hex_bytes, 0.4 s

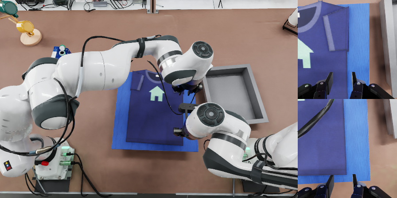R 153 838 153, -1 100 2, 100 1 -8, 39. L 159 847 363, 0 100 1, 100 0 -8, 39. Camera 1037, -2 93 37, 100 2 0

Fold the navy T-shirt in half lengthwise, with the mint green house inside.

8217EBA457FF7EC7E890D8277FDA477FD8017F98E5
